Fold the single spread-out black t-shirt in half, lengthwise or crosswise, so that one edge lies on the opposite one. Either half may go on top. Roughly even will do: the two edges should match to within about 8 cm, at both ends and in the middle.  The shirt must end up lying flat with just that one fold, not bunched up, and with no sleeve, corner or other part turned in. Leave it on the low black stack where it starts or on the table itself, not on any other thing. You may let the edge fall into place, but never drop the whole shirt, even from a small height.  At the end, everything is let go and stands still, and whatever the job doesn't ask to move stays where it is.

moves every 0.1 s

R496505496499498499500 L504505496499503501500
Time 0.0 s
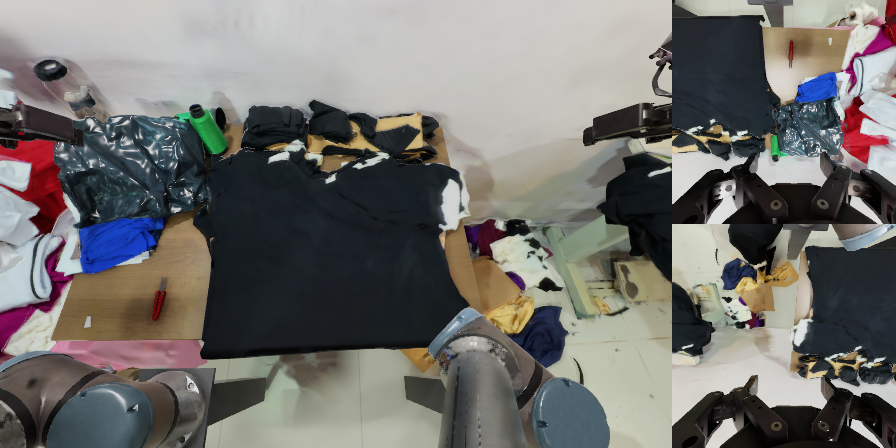C564 R600588333498589546400500497088 L394588327498589546400500496087

R492509493499495499500 L508509493499505501500
R481522482497488497500 L519522482497512503500
R470534473495481495500 L530534473495519505500
R457549461493473493492 L542549462493527507492
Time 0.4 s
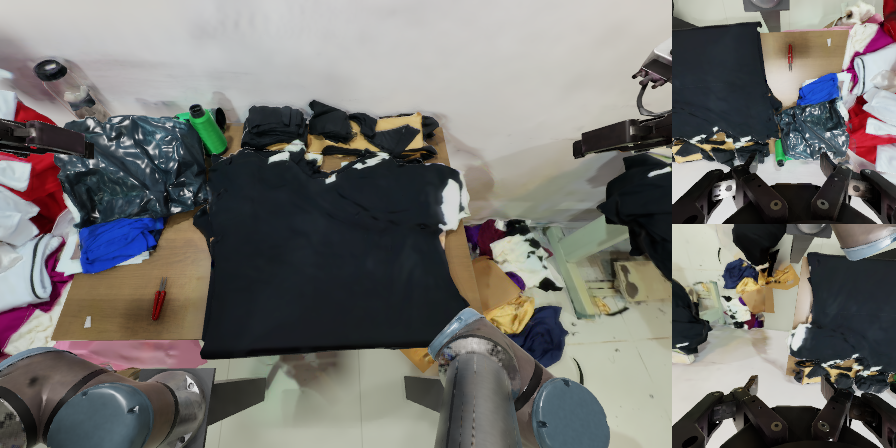C564 R597592329497590544401502488088 L398592324500590545400498504087

R448560453491467491492 L551560453491533509492
R442567447490463490488 L557568447490537510488
R438572443490461489488 L560572444489540511488
R437574441490460489492 L562575442489541511487
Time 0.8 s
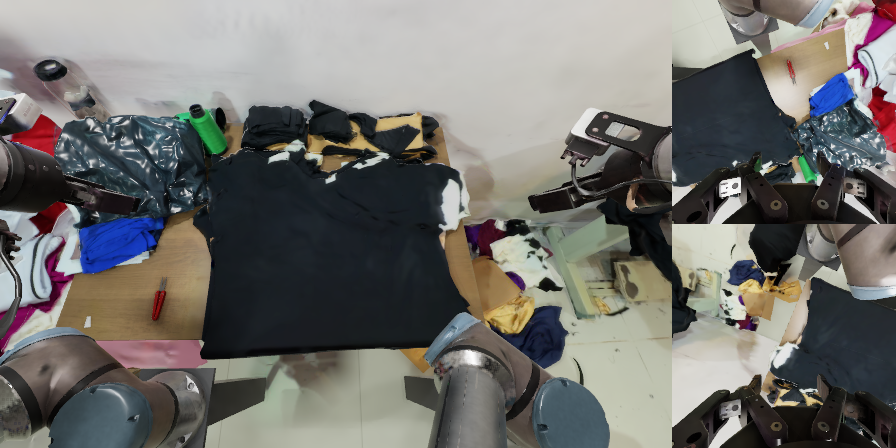C564 R584607317492593535409508460078 L412607312506593536406493533079

R436575440490459489492 L562576441489542512492
R436576439489459489492 L563576441489542512489
R437576439489459489492 L562576440489542512492
R437576439489459488491 L562576440489541511490
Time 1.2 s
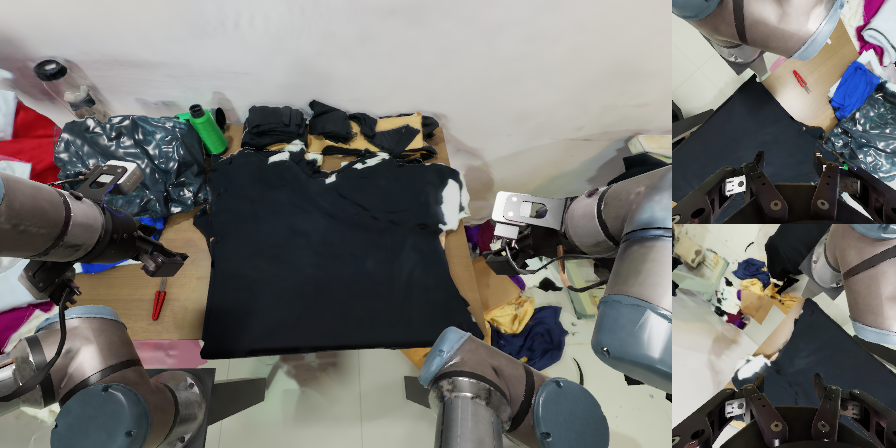C564 R568625302491597524428510431070 L428625299507597525424489564070

R437575439489458488492 L562576440489541511492
R437575439490458488492 L562576440489542511490
R438575439490458488492 L562576440489542511492
R442577440490458489492 L558577442489542511490
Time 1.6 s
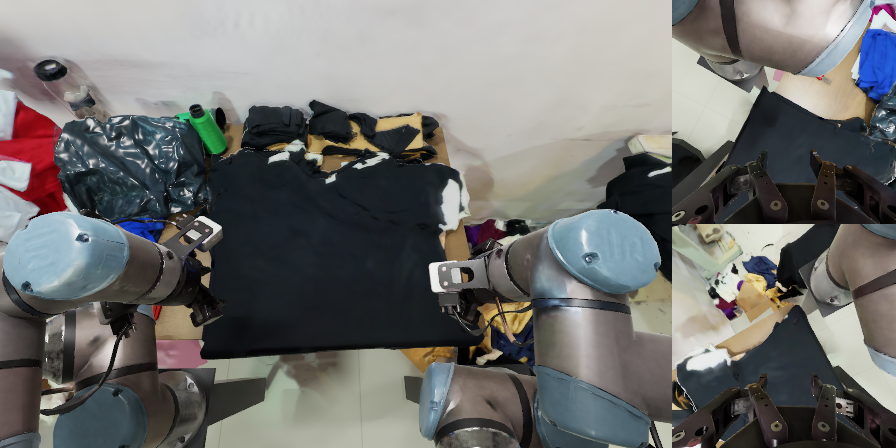C564 R553643288494599513457509410062 L443644285505599513452491587063

R445579442489458489492 L554579443489542511492
R457583448491464491495 L543583449491537509494
R467586454492469494500 L532586455492532506500
R479579464494475496500 L520579465494525503500
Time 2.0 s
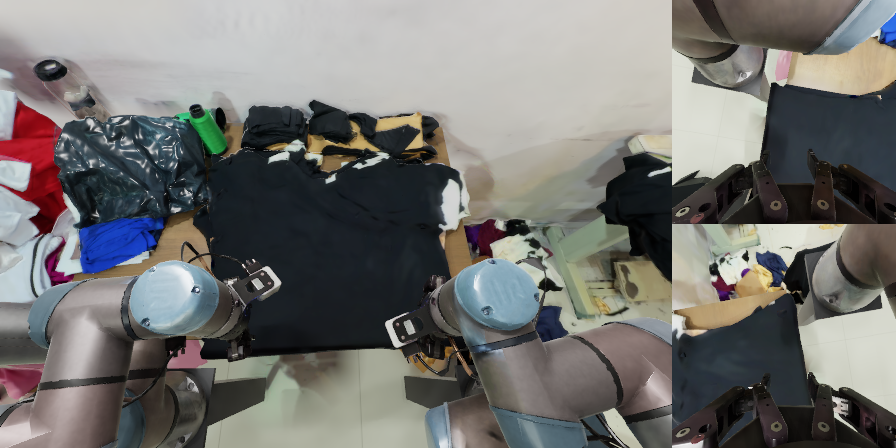C564 R542663276499600504487504401056 L455663273500600504482496598056

R488570472495480498500 L510570473495521501500
R495555480496486499500 L504555482496514501500
R498541486498491500500 L501542488498509500500
R499531491499495500500 L500531492499505500500
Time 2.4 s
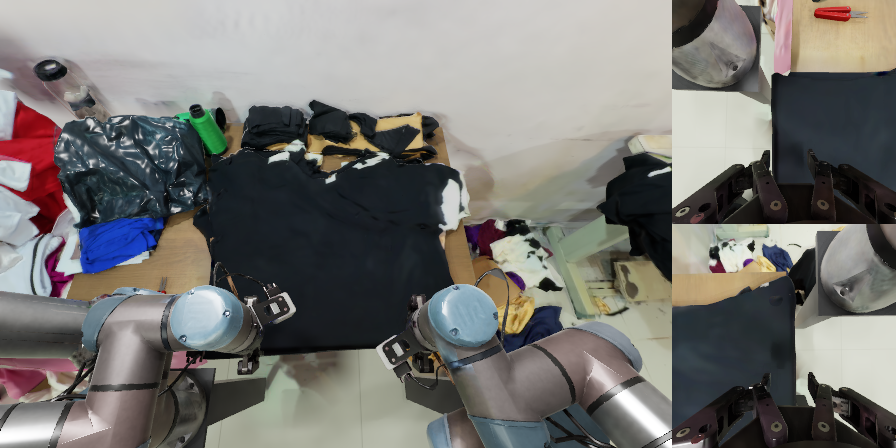C564 R540677270500600500501500400056 L457677268500600501495499600056

R499524495499497500500 L500524495
R500516497 L500516497
R500510498 L500510498
R500506499 L500506499
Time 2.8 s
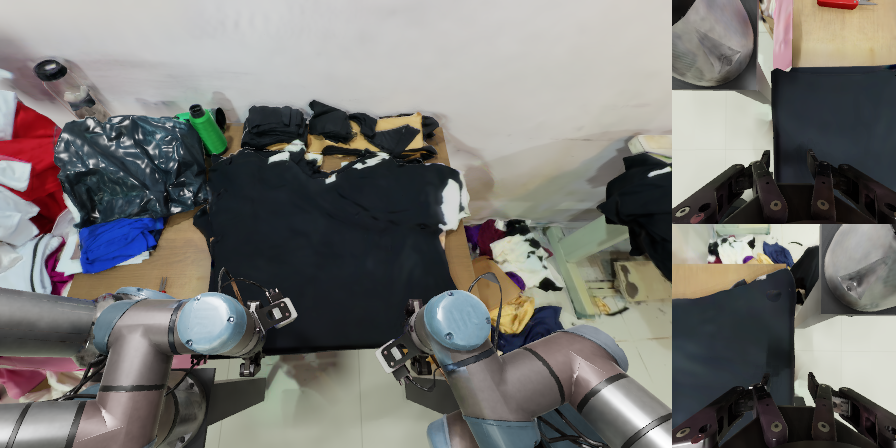C564 R540682269500600500502500400056 L457682267500600500497500600056

R500503499 L500503499
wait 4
R500501500 L500501500
R500502500 L500502499
R500502500 L500502499
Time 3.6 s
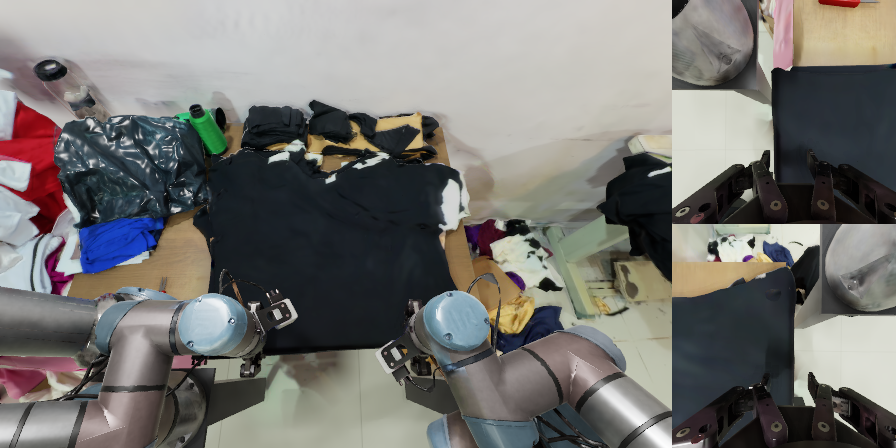C564 R540683269500600500503500400056 L457683267500600500497500600056

R500503500 L500503499
R500502500 L500502499
R500502500 L500503499
R500503500 L500503498
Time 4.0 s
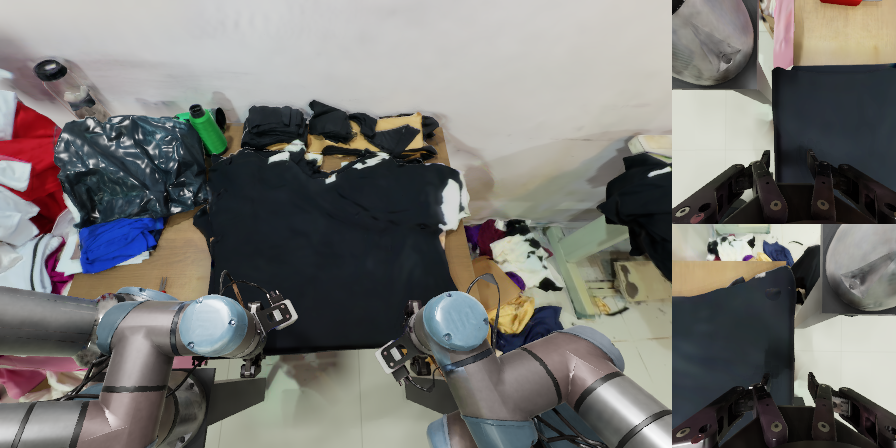C564 R540683269500600500503500400056 L457683266500600500497500600056

R500503500 L500503498
R500503500 L500503498
R500503500 L500503498
R500503500 L500503498
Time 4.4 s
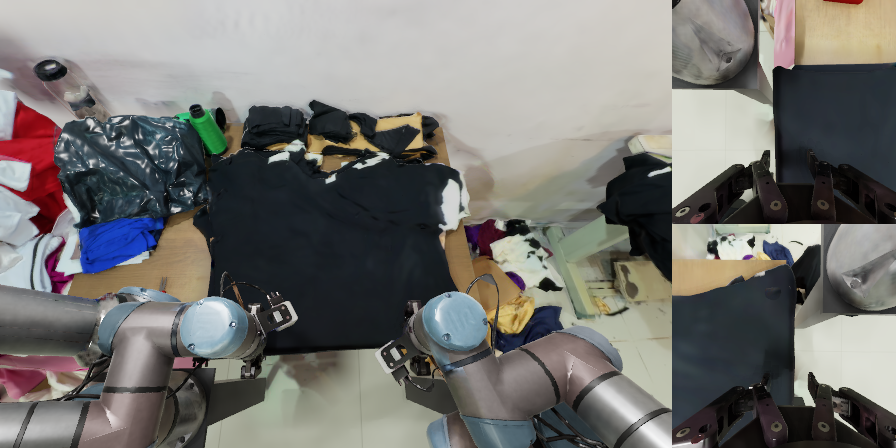C564 R540684269500600500503500400056 L457684266500600500497500600056

R500503500 L500502499
R500503500 L500503499
R500503500 L500503498
R500503500 L500503499
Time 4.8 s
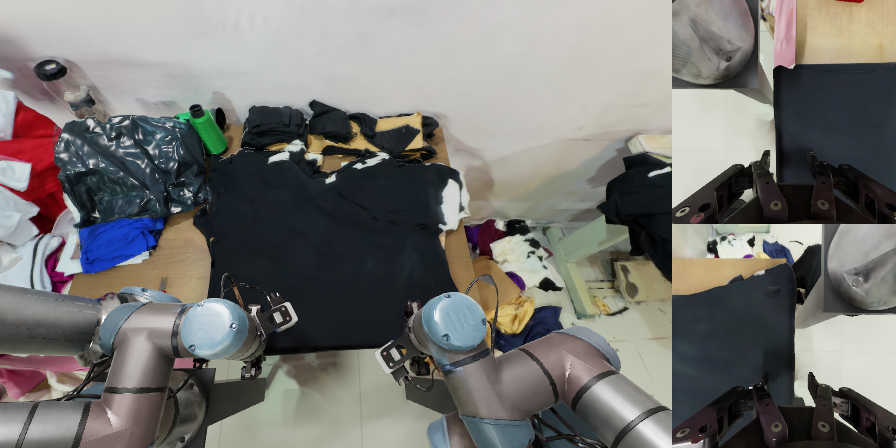C564 R540685269500600500503500400056 L457685265500600500497500600056

R500503500 L500503499
R500503500 L500503499
R500502500 L500502500
R500502500 L500502500
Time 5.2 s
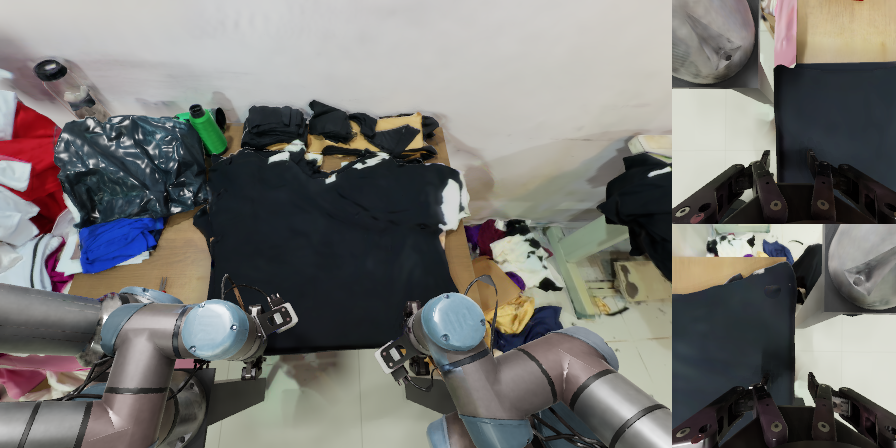C564 R540685269500600500503500400056 L457686265500600500497500600056

R500502500 L500502500
R500502500 L500502500
R500502500 L500502500
R500502500
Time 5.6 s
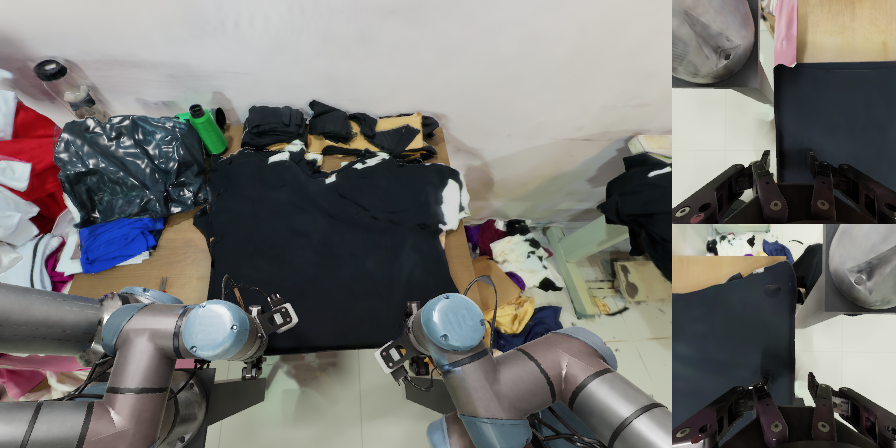C564 R540686269500600500503500400056 L457686265500600500497500600056

R500502500 L500502500
hold
R500502501 L500502500
hold
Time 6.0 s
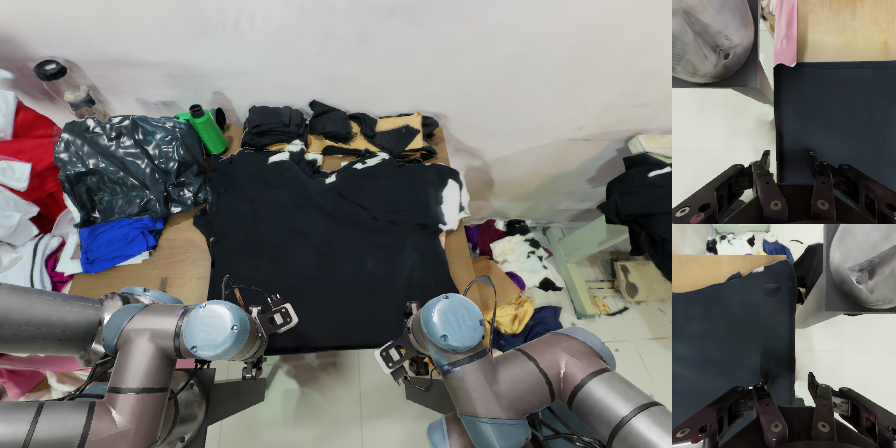C564 R540687269500600500503500400056 L457687265500600500497500600056

R500502500 L500502500
hold
R500502500 L500502500
hold
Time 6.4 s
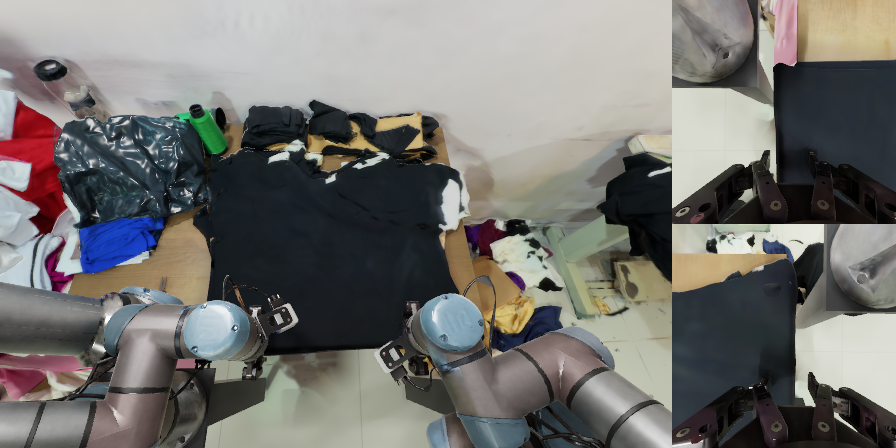C564 R540687269500600500503500400056 L457687265500600500497500600056

R500502500 L500502500
hold
R500502500 L500502500
hold
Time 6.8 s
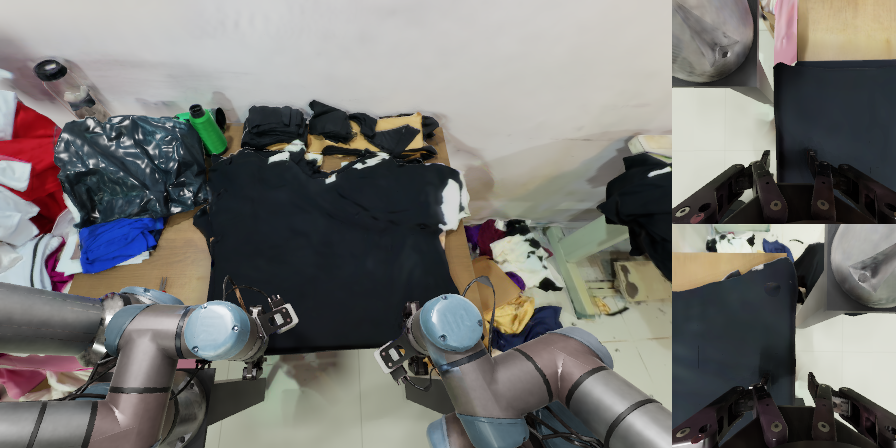C564 R540688269500600500503500400056 L457688265500600500497500600056

R500502500 L500502500
hold
R500500500 L500500500
hold
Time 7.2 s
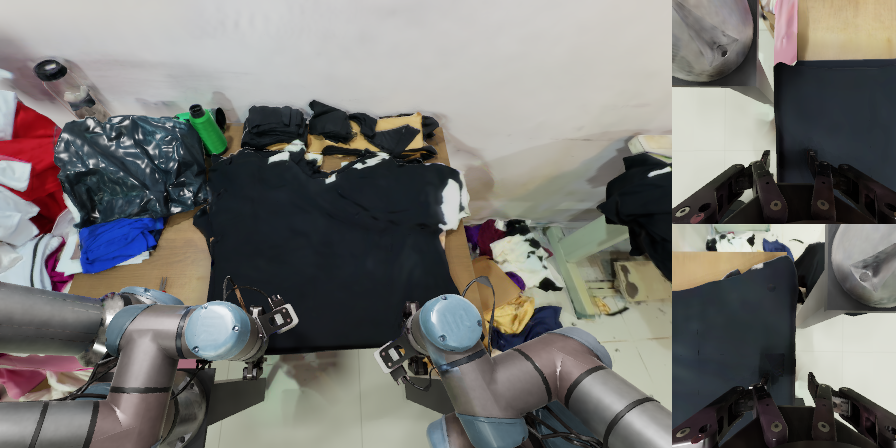C564 R540688269500600500503500400056 L457688265500600500497500600056

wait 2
R500498500500500500494 L500498500500500500494
R500497500500500500494 L500497500500500500494
R500496500500500500460 L500496500500500500460
R500496500500500500460 L501496500500500500460
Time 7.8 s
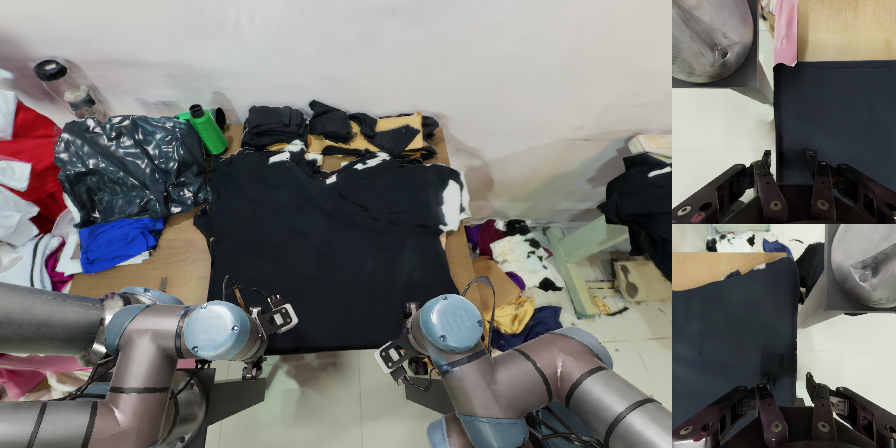C564 R540688269500600500503500400050 L457688265500600500497500600052

R500497500500500500460 L501497500500500500460
R500497501500500500460 L501498500500500500460
R500498500500500500466 L501498500500500500460
R500496499500500500479 L500499501500500500470
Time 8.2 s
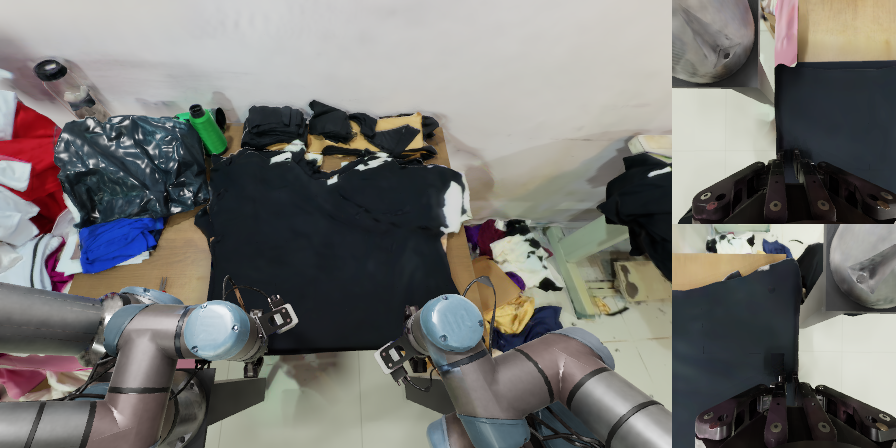C564 R540687269500600500503500400011 L457687265500600500497500600016

R500496500500500500489 L500499501500500500484
R500496500500500500490 L501499501500500500487
R500497501500500500491 L501499501500500500491
R500498501500500500491 L501499500500500500491
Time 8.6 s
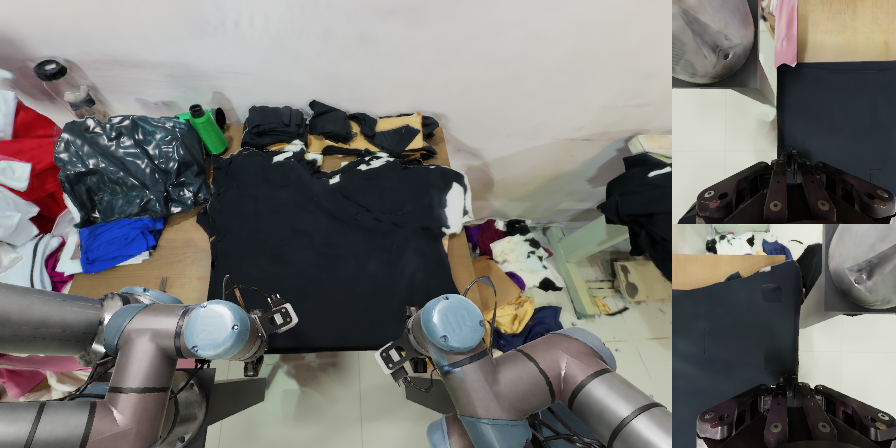C564 R540687268500600499503499400009 L457687265500600500497500600009

R500498501500500500491 L501500500500500500491
hold
hold
hold
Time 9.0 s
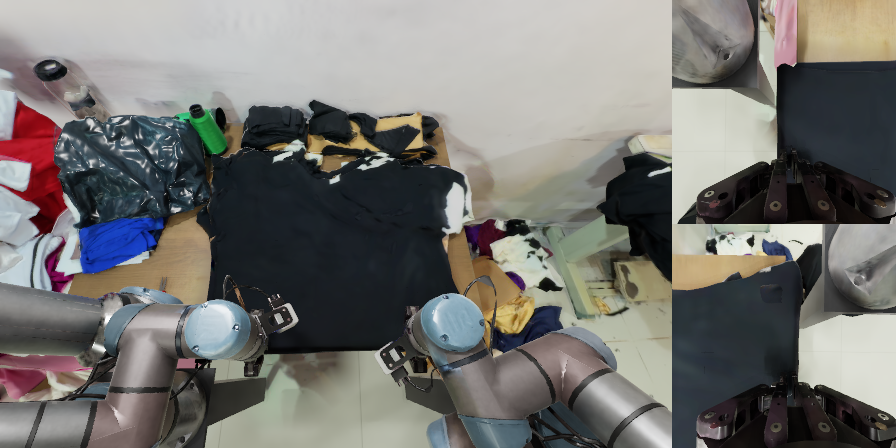C564 R540686268500600499503499400009 L457687265500600500497500600009

R500492501 L500493500
R500486501 L500486500
R500466501 L500465501
R500448502 L500447501
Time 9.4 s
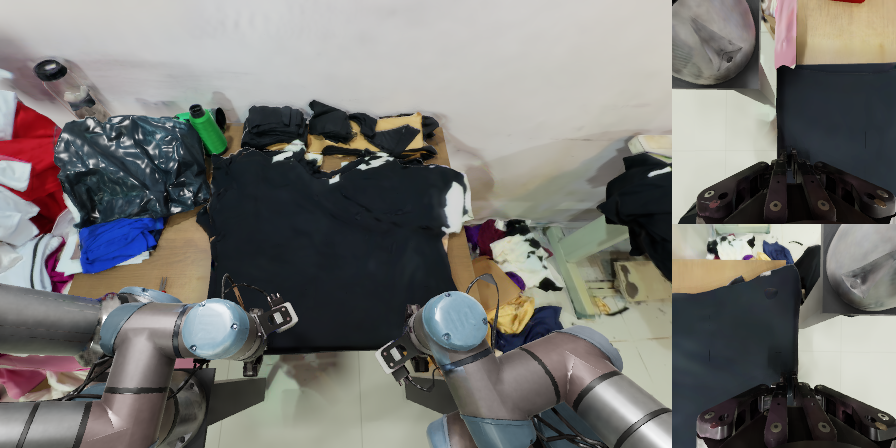C564 R540684269500600499503499400009 L457685265500600500497500600009

R500429503 L499428503
R500415504 L499414504
R500406506 L498405507
R500401507 L497400509
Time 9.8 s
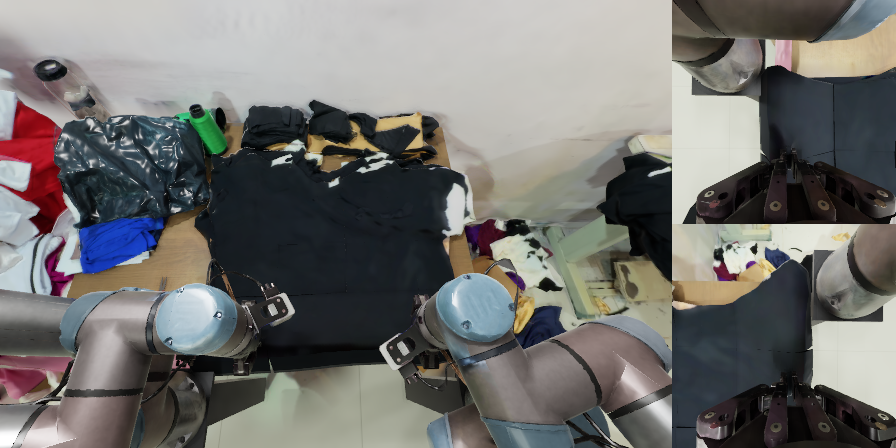C564 R540664271501600500503499400009 L458665266500600500497500600009

R500400514 L497399516
R499401521 L497400523
R499410540 L496408542
R498418558 L495417559
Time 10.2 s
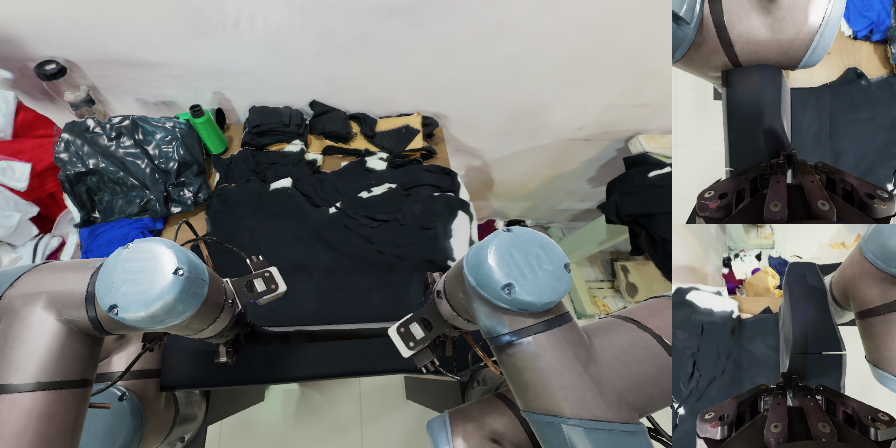C564 R540640276500600500503500400009 L457641272500600500497500600009

R497435578 L495433579
R497449593 L495447593
R497466604 L495464604
R497479611 L495477611
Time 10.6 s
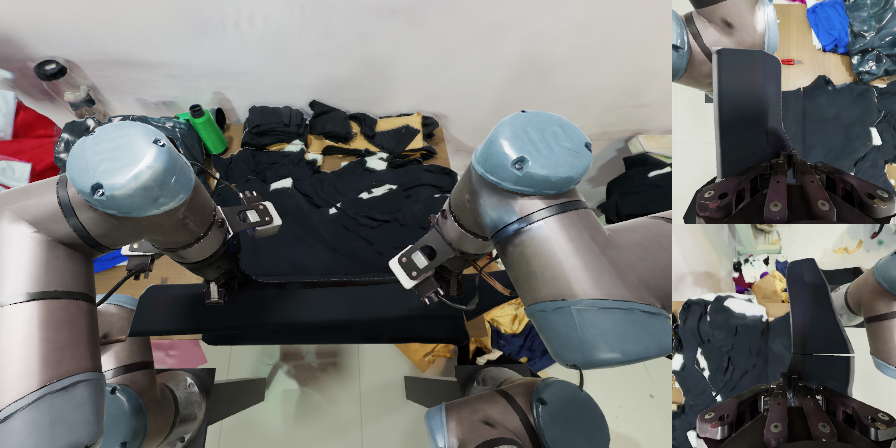C564 R539627293500600499503499400009 L456628289500600500497500600009

R496493614 L495491614
R496504615 L495502616
R496516615 L495514615
R496526614 L495523614
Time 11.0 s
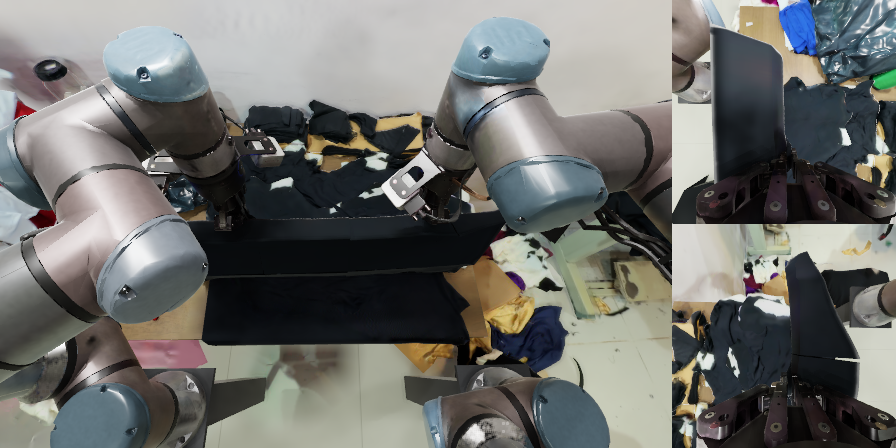C564 R538625320501600499503499400009 L455626316499600500497500600009

R496537611 L495534611
R496545608 L495543608
R496555603 L496553603
R496563599 L496561599
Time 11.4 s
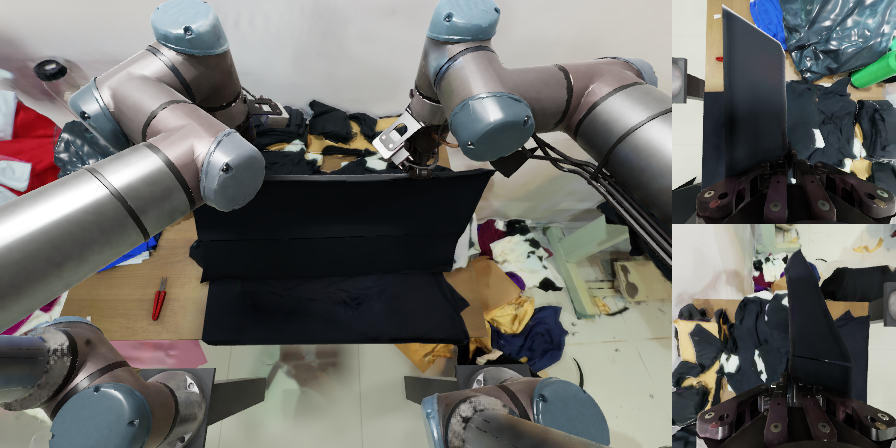C564 R537635349501600499503499400009 L453635346500600500497500600009

R496570591 L497568591
R496574585 L497572585
R496577575 L497574575
R496578567 L498575567
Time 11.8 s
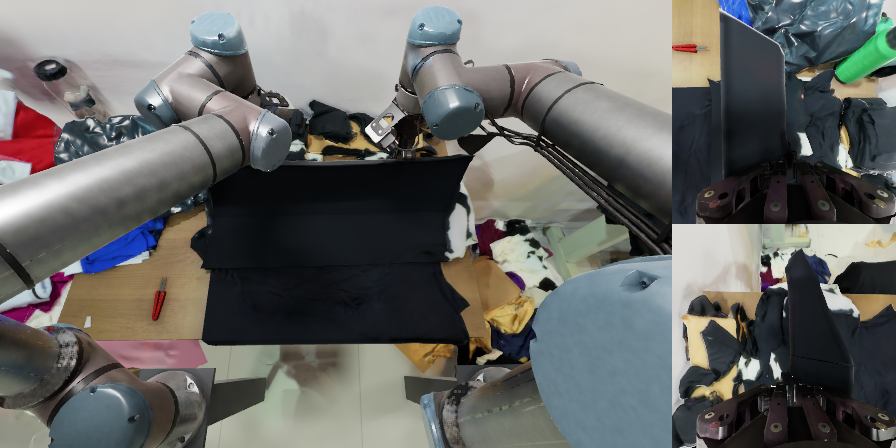C564 R536651370501600499503499400009 L452652367500600500497500600009

R497574555 L498572555
R497571545 L499568545
R498559533 L499557533
R498550524 L500547523
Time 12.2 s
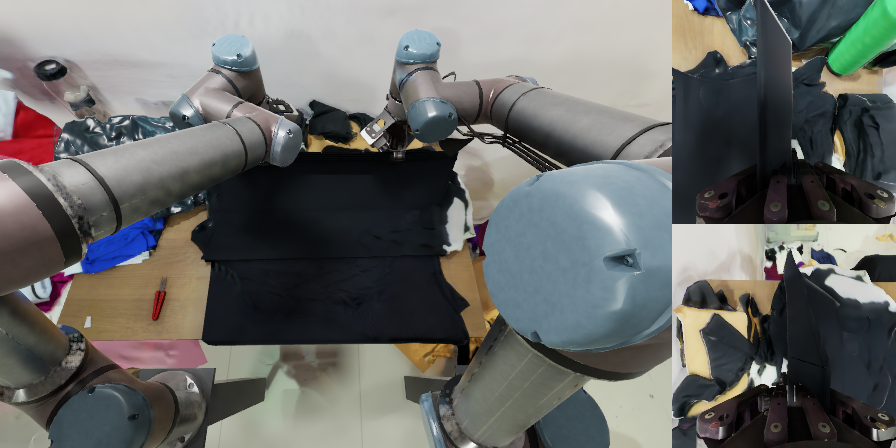C564 R535667382501600499503499400009 L451668378500600500497500600009

R498534515 L500531514
R498522508 L500519508
R498513504 L500510504
R498508502 L501505502
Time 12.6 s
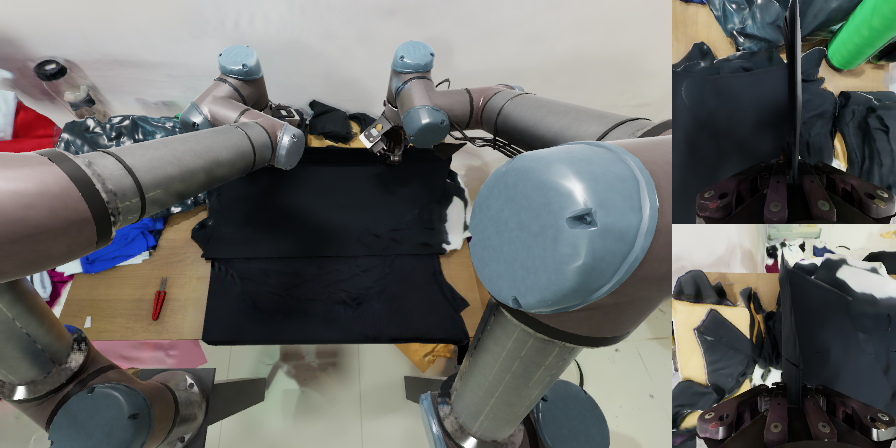C564 R535673385500600499503499400009 L451674381500600500497500600009

R499505501 L501503501
R499504500
R499503500
R499503500
R499503500
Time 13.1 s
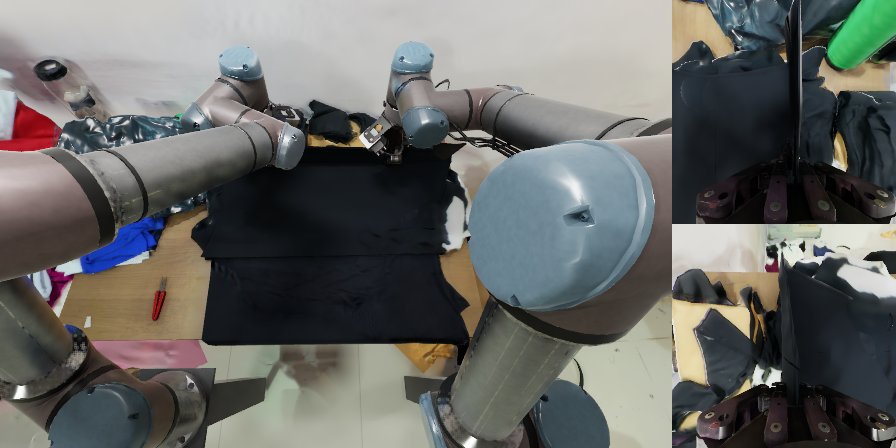C564 R535674385500600499503499400009 L451675381500600500497500600009

R499502499500500500527 L501499499500500499527
R499501499500500500527 L501498499500500499527
R499496499500500500527 L501494498500500499527
R499492499500500500527 L501489498500500500527
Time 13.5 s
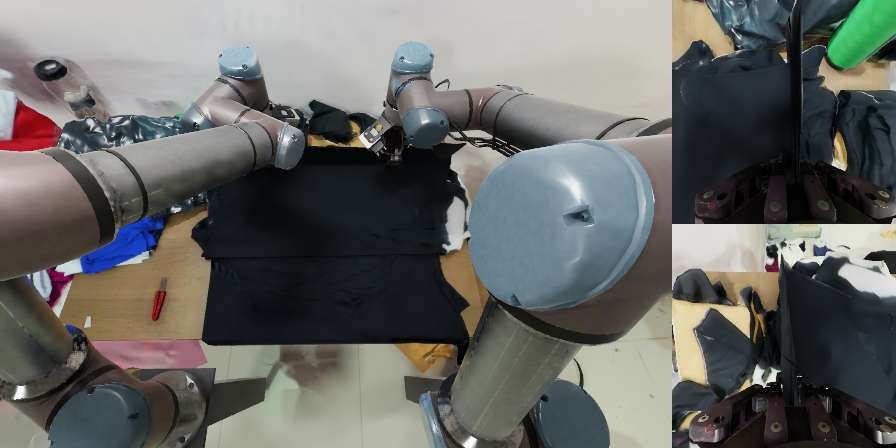C564 R535674385500600499503499400028 L452674381500600500497500600019

R499475497500500500517 L500472496500500500526
R499460496 L500457495500500500511
R499440493 L500437492
R499424490 L500422489
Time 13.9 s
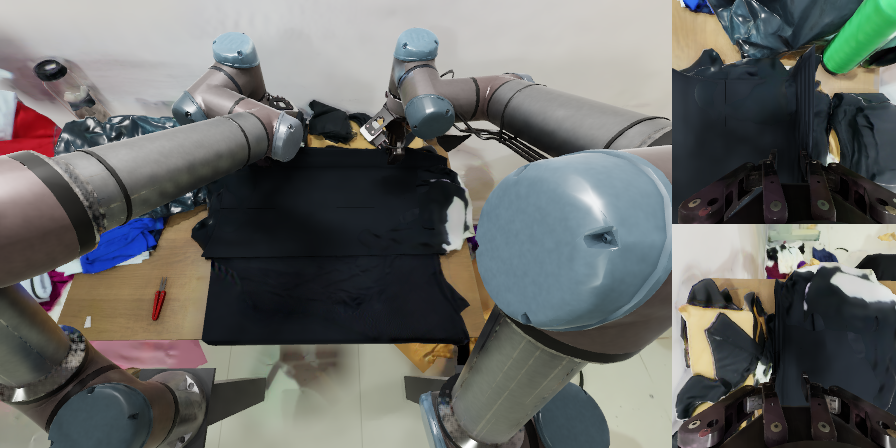C564 R535665384500600499503499400038 L451666381500600500497500600037

R499415480500500500506 L500413479500500500507
R499411471500500500506 L501409470500500500506
R500414457500500500512 L501413456500500500512
R500419446500500500512 L501417445500500500512
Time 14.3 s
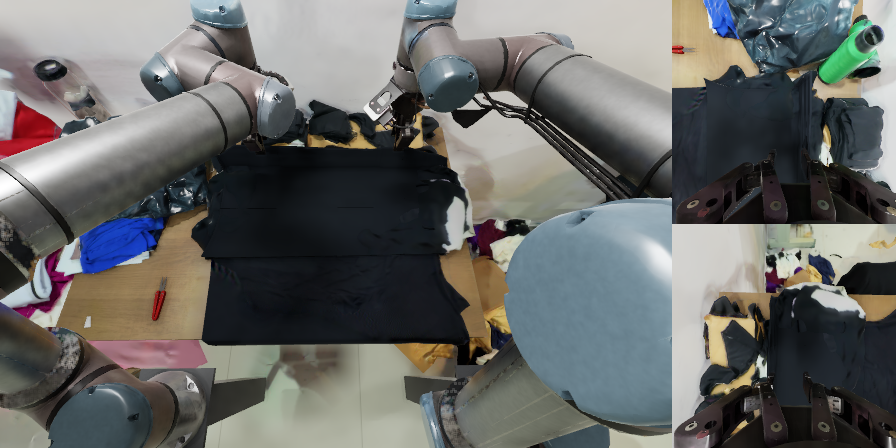C564 R535647380500600500503500400043 L452647376500600500497500600040

R501430442500500500512 L501428441500500500515
R501440441500500500511 L501437440500500500511
R500455450500500500507 L500454450500500500510
R500467461500500500506 L500466460500500500506
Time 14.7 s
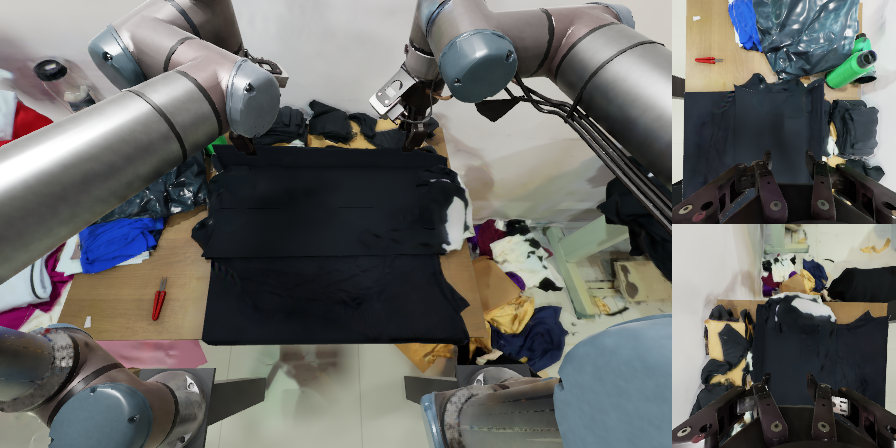C564 R536628365500600500503500400055 L453629362501600501497499600053

R500480474 L500478473
R499489484 L499488483
R499496491 L499494490
R499499495 L499497494
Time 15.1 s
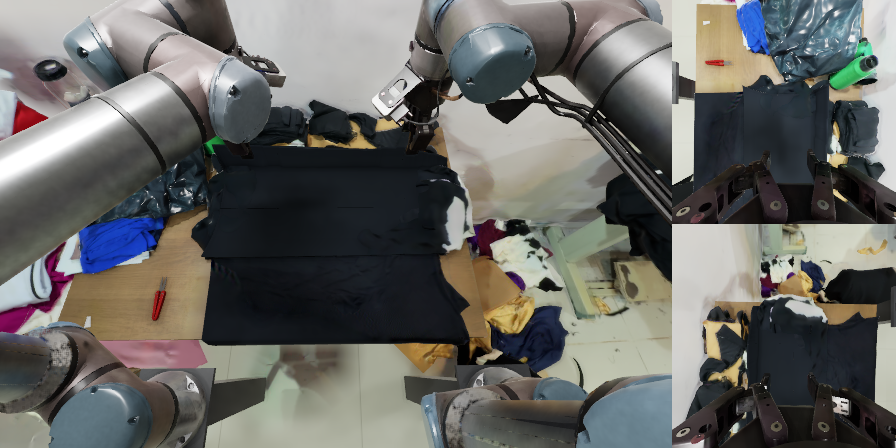C564 R536624361500600500503500400056 L453625357501600501497499600055

R499501497 L499499496
R499502498 L500500497
R499502498 L500500498
R499502499
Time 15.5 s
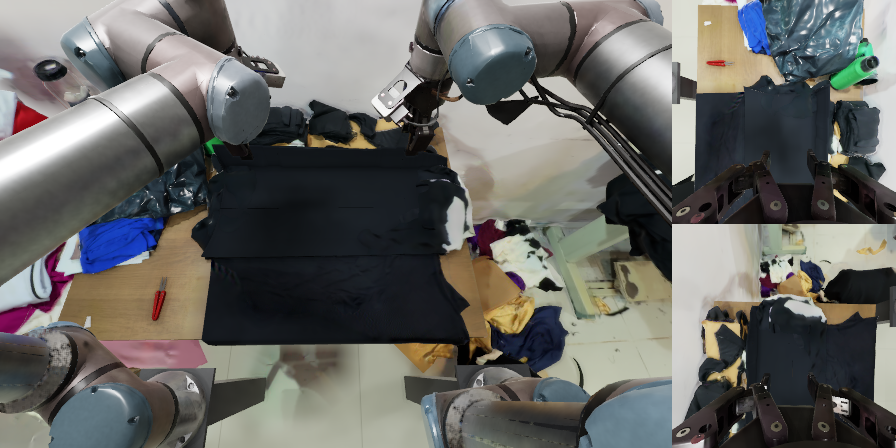C564 R536624360500600500503500400056 L453625356501600501497499600055

hold
hold
hold
hold
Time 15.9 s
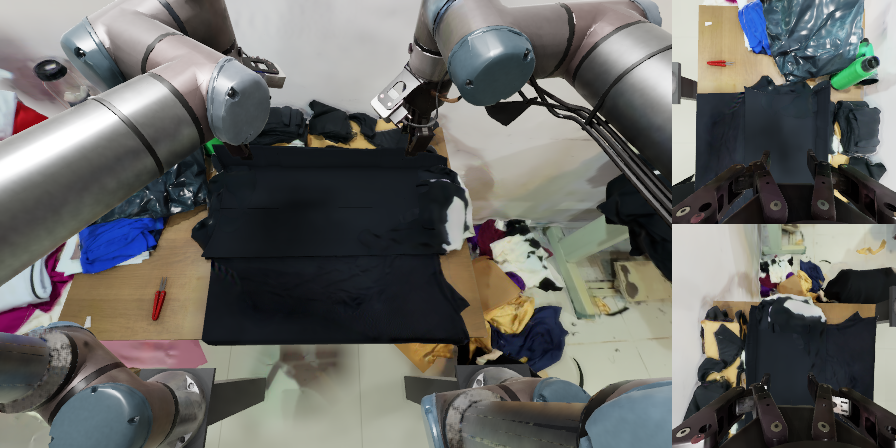C564 R536624360500600500503500400056 L453625356501600501497499600055

hold
hold
hold
hold
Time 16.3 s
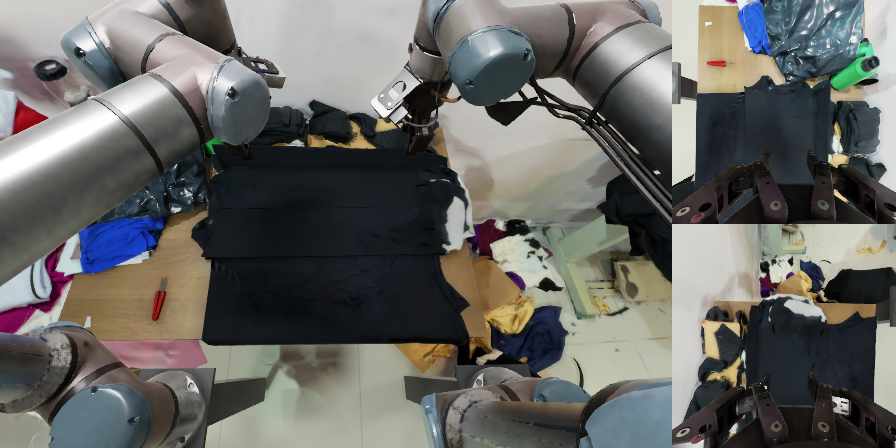C564 R536624360500600500503500400056 L453625356501600501497499600055

hold
hold
hold
hold
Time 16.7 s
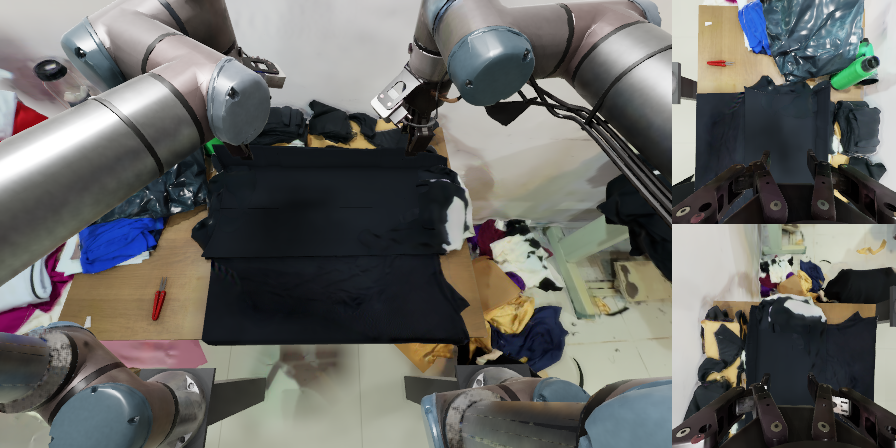C564 R536625360500600500503500400056 L453625356501600501497499600055

done
